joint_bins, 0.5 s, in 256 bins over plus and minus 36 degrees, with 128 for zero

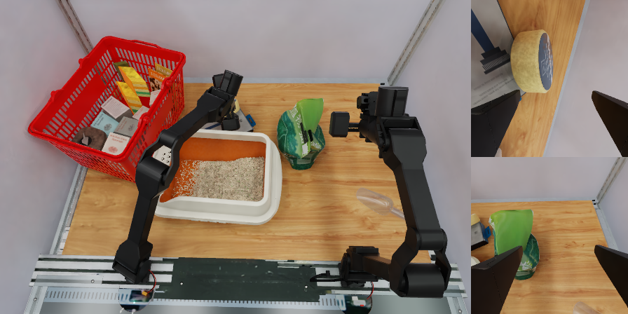R joints 0 71 74 -44 0 1, 354 -309 271, 75 -1 -67, -2 -100 0, 86. L joints -29 132 113 -27 -17 -120, 557 54 115, 72 -6 -69, 69 17 70, 86. Camera -158 2 945, 50 3 -86, 2 -100 -2

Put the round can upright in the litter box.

128 128 128 128 128 128 255 127 128 115 134 115 110 255
